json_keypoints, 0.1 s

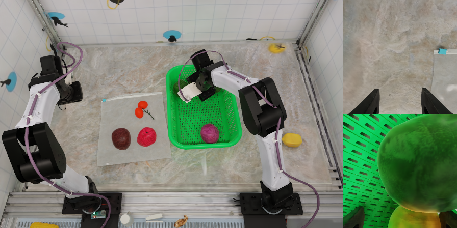R 460 -73 36, 35 20 -92, 73 56 40, 68. L 365 396 143, 44 11 -89, 23 -97 0, 34. Camera -177 -10 947, 50 4 -87, 1 -100 -4
{"right": {"points": [418.4, -96.9, 146.3, 428.7, -98.0, 19.0, 492.3, -48.8, 53.9]}, "left": {"points": [312.1, 382.7, 250.4, 370.9, 369.2, 143.2, 358.2, 421.9, 143.2]}}

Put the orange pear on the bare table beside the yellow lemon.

{"right": {"points": [428.3, -100.9, 146.8, 446.8, -101.8, 20.6, 508.6, -55.3, 58.8]}, "left": {"points": [311.9, 382.7, 250.5, 370.7, 369.5, 143.3, 358.1, 421.7, 143.4]}}
